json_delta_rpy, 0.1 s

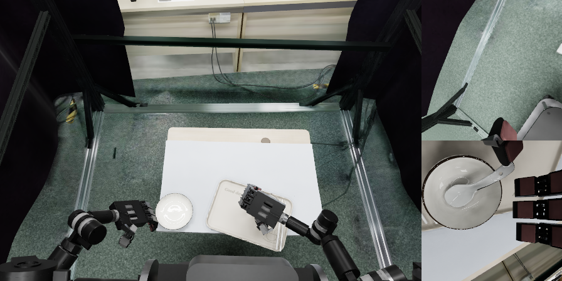R 447 -137 92, -12 71 -69, 97 22 6, 39, tips -25 92 160, -33 129 158, -39 152 136, -35 172 110. L 288 407 146, -66 -42 -63, -65 -11 75, 117, tips -33 -92 163, 54 -217 211, 49 -243 186, 47 -261 153. Camera -5 42 1524, 49 2 -87, 3 -100 0

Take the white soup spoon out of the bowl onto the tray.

{"right": {"position": {"x": 0.1, "y": 0.6, "z": -4.2}, "grip": 0.32}}
